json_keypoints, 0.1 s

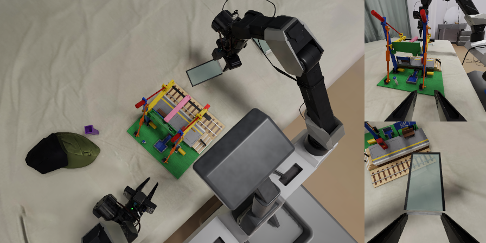R 419 -290 148, 7 18 -98, 95 -32 0, 51. L 260 200 133, 22 -82 -54, -96 -27 0, 29. Camera 207 104 1060, 15 -14 -98, -67 -74 0
{"right": {"points": [411.3, -312.2, 265.2, 385.4, -278.9, 147.4, 452.9, -301.5, 147.6]}, "left": {"points": [233.2, 297.9, 197.3, 236.4, 193.7, 133.2, 283.2, 206.5, 133.0]}}

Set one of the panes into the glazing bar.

{"right": {"points": [396.1, -301.9, 304.3, 386.0, -277.4, 186.3, 415.4, -282.5, 186.5]}, "left": {"points": [233.2, 298.0, 197.2, 236.5, 193.7, 133.1, 283.2, 206.5, 133.0]}}
